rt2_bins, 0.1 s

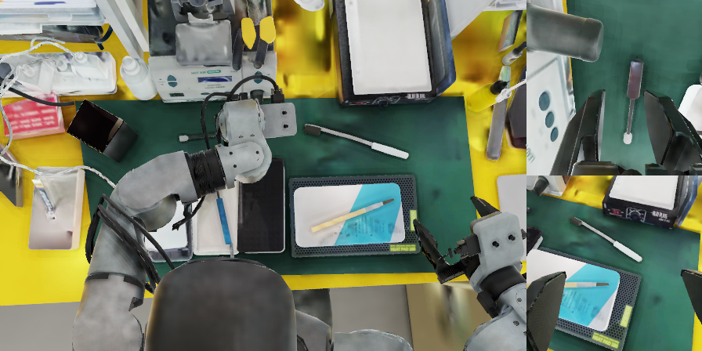R 171 -277 183, 74 32 -59, 38 -93 -4, 82. L 314 25 38, 17 11 -98, -97 -14 -18, 28. Camera 134 -5 854, 12 -3 -99, 3 -100 3

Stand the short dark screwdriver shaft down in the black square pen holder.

0 128 128 128 128 128 128 0 128 128 128 128 128 128 164
